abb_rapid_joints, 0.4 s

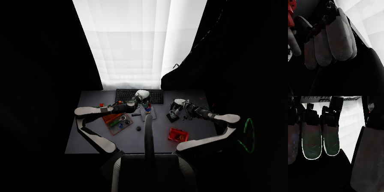R joints -49 -32 49 6 16 -25, 370 -196 132, -19 83 -53, -97 -8 22, 42, tips 37 103 77, 40 38 86, 18 74 8, 34 71 -5, 48 69 -18. L joints 14 -67 42 80 45 -40, 413 -5 180, -13 -69 -72, 98 -19 1, 29, tips 29 -96 89, 32 -45 95, 16 -73 20, 28 -76 2, 48 -71 -4. Camera -169 15 1170, 55 1 -83, 2 -100 0
T_ROB_R: MoveAbsJ [-48.6,-31.7,49.3,5.6,16.3,-24.7], vmax, fine, tool0;
T_ROB_R: g_MoveTo 42.5;
T_ROB_R: Set_thumb [36.9,103.3,76.9];
T_ROB_R: Set_index [40.0,37.9,86.0];
T_ROB_R: Set_middle [17.9,73.8,8.2];
T_ROB_R: Set_ring [34.2,71.4,-5.4];
T_ROB_R: Set_little [47.8,69.4,-17.8];
T_ROB_L: MoveAbsJ [13.6,-66.8,42.0,80.1,45.4,-39.9], vmax, fine, tool0;
T_ROB_L: g_MoveTo 28.7;
T_ROB_L: Set_thumb [29.4,-96.3,88.8];
T_ROB_L: Set_index [32.5,-44.8,95.2];
T_ROB_L: Set_middle [15.9,-72.8,20.3];
T_ROB_L: Set_ring [28.0,-76.0,2.2];
T_ROB_L: Set_little [47.7,-71.4,-3.9];

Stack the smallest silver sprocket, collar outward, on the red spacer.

T_ROB_R: MoveAbsJ [-34.9,-33.5,48.9,11.7,-7.6,-22.1], vmax, fine, tool0;
T_ROB_R: g_MoveTo 32.4;
T_ROB_R: Set_thumb [36.9,103.6,77.0];
T_ROB_R: Set_index [40.0,37.8,86.0];
T_ROB_L: MoveAbsJ [13.0,-66.6,42.0,79.2,45.3,-39.2], vmax, fine, tool0;
T_ROB_L: g_MoveTo 45.9;
T_ROB_L: Set_thumb [28.8,-100.1,89.5];
T_ROB_L: Set_index [32.4,-41.2,96.4];
